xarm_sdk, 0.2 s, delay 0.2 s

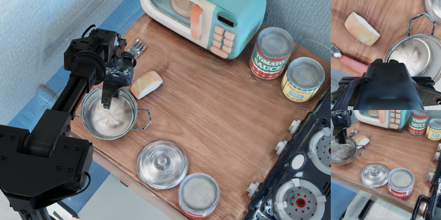R 280 155 59, 1 0 -100, -87 -49 -1, 9. Camera 37 -158 835, 31 25 -91, 63 -78 0
arm.set_servo_cartesian([280.1, 154.7, 58.6, -179.4, -0.1, -60.5])
arm.set_gripper_position(148)

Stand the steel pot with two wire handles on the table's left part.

arm.set_servo_cartesian([276.7, 156.3, 33.4, -179.9, 0.0, -60.1])
arm.set_gripper_position(0)
